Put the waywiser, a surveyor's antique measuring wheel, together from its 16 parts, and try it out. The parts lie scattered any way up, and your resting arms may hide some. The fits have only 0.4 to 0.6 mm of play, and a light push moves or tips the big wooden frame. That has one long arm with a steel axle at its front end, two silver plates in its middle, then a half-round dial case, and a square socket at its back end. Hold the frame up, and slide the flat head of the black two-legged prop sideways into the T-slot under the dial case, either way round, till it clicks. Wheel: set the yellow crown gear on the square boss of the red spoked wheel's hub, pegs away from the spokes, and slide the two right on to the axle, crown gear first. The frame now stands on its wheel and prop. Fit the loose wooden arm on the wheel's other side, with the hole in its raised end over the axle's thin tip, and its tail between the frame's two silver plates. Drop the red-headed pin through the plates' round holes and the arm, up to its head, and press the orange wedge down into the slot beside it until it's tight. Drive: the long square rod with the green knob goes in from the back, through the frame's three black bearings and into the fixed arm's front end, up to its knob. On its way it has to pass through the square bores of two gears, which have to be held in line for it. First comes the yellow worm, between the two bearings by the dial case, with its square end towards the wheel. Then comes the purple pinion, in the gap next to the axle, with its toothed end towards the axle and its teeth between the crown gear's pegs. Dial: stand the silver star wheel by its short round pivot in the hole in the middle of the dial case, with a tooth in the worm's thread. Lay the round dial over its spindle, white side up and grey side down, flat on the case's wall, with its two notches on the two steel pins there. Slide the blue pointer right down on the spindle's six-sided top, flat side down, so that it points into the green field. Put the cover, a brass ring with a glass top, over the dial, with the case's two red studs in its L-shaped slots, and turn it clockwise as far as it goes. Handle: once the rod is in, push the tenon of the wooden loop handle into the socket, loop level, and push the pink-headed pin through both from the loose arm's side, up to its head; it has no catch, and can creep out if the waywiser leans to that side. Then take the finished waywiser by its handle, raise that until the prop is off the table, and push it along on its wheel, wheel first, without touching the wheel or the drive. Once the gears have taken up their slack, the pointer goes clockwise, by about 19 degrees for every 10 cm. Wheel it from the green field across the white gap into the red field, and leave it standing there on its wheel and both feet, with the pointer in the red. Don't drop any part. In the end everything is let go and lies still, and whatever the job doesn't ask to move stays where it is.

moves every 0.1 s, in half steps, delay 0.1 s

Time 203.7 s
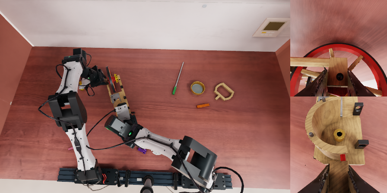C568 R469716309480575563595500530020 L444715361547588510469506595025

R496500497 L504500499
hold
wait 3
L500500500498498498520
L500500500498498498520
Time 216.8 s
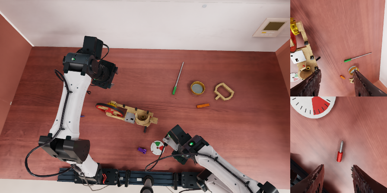C568 R538722264496600501562502579038 L465667339525592529537463585043

R512510498499504492500
R511508498501502494500
R508506499
R504502501
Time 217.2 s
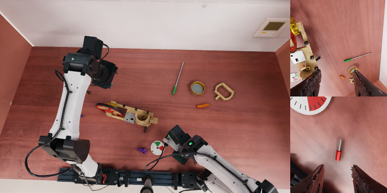C568 R539723263499600500563500578038 L465667339525592529537463585043

hold
hold
hold
R498516498500512500500
R496528497498522500500
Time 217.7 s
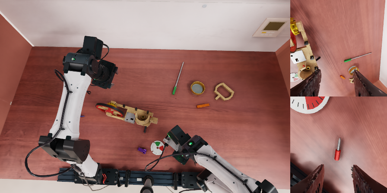C568 R539724264499600501564499577038 L465667339525592529537463585043

R501528492496522499500
R503524492496518499500
R501522496498512500500
R501522496498510500500
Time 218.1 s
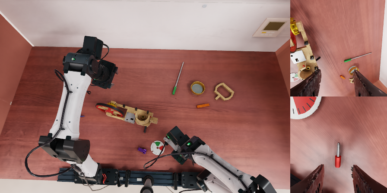C568 R539729264500600501570499571038 L465667339525592529537463585043

R501516494498506500500
R501514494
R501514496
R501516496
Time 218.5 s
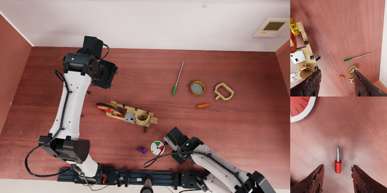C568 R539731264500600501572500569038 L465667339525592529537463585043

R501516496
R501512496
R501506496
R501502496
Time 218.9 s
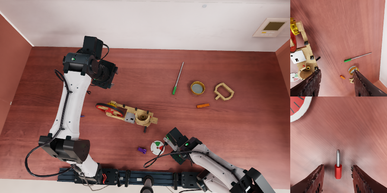C568 R539733263500600501572500569038 L465667339525592529537463585043

hold
hold
R500500498498500500461
R500500498498500500461
R500500498498500500486
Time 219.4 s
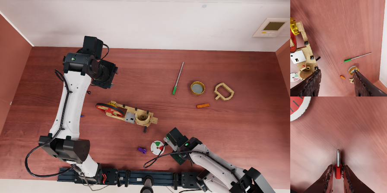C568 R539733263500600500572500569009 L465667339525592529537463585043

R500500498500500500492
R498500498500500500492
R500500498500500500492
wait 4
R493488507501500504492
R485476516507500507492
R487450518507500507492
R489426520509500508491
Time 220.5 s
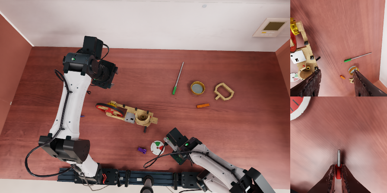C568 R540733263501600500572499569009 L465667339525592529537463585043

R485412542509496506492
R484412560507490505491
R483428580507482505492
R483442590507474505492
